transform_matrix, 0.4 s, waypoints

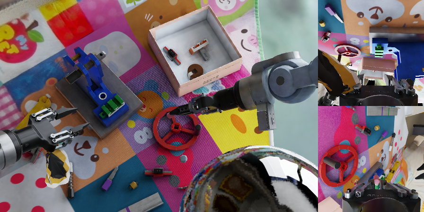R 381 -101 124, 32 75 -57, -3 61 79, 12. L 440 115 174, 24 -81 -53, 96 29 -2, 46. Camera 33 93 1113, 35 -15 -92, -40 -92 0
right matrix: -0.946 -0.030 0.323 0.381 0.238 0.614 0.752 -0.101 -0.221 0.788 -0.574 0.124; gripper: 0.012
left matrix: -0.169 0.957 0.237 0.440 0.502 0.290 -0.815 0.115 -0.848 -0.019 -0.529 0.174; gripper: 0.046

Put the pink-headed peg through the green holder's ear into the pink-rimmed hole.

right matrix: -0.901 -0.410 0.145 0.407 -0.170 0.639 0.750 -0.060 -0.400 0.651 -0.645 0.133; gripper: 0.000
left matrix: -0.170 0.956 0.237 0.440 0.501 0.291 -0.815 0.115 -0.848 -0.019 -0.529 0.174; gripper: 0.047
